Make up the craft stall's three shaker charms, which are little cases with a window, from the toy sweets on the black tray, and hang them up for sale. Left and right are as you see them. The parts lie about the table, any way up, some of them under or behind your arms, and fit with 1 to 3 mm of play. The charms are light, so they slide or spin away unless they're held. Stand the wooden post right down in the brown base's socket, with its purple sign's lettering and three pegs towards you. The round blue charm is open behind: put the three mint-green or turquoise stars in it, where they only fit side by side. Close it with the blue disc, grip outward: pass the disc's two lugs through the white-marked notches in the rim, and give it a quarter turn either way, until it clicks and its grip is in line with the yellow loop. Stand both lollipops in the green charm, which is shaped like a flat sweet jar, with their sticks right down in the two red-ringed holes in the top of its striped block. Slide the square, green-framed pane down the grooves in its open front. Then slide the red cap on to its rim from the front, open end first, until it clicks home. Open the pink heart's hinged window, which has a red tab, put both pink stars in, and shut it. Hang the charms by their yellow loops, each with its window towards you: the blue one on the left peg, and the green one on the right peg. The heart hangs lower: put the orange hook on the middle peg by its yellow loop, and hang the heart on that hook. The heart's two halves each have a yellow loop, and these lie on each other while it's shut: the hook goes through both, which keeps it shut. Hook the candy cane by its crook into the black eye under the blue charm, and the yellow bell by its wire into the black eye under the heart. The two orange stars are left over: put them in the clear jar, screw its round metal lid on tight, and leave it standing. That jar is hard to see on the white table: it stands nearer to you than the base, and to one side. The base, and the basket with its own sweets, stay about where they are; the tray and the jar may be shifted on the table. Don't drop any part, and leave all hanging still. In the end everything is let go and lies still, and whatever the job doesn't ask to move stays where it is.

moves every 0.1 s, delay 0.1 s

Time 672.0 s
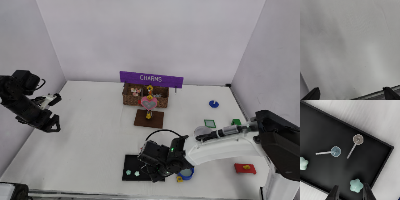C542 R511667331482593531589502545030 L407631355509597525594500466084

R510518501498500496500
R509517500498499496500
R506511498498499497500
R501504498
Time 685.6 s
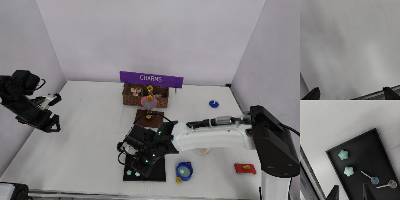C542 R492657329468594513541502591030 L407631355509597525594500466084

R488500500
R490500501
R490500501
R490500501
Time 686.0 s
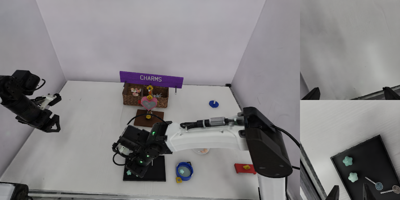C542 R489657329469594513542502591030 L407631355509597525594500466084

R490500501
R492501501
R495501501
R498501501
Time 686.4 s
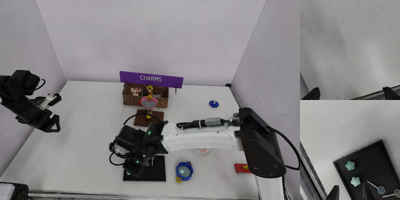C542 R487657329469594513542502591030 L407631355509597525594500466084

R498501501
R498500502
R498500501
hold
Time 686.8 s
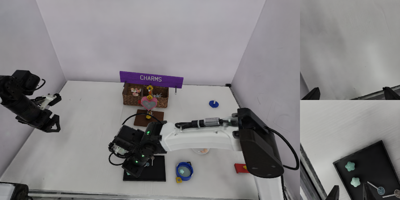C542 R486657329470594513542501591030 L407631355509597525594500466084

hold
hold
hold
hold
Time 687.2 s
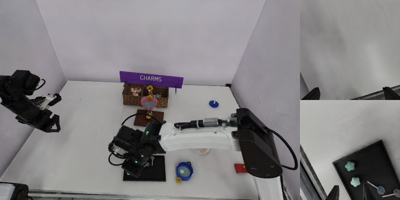C542 R486657329471595513542500591030 L407631355509597525594500466084

R498511501
R496520501
R496520501
R496523500
R498523500
R499521500
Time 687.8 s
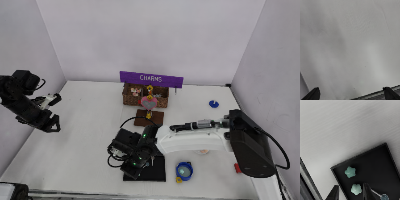C542 R485661329471595513542500591030 L407631355509597525594500466084

R500521500
R499519500
R499517500
R501514500
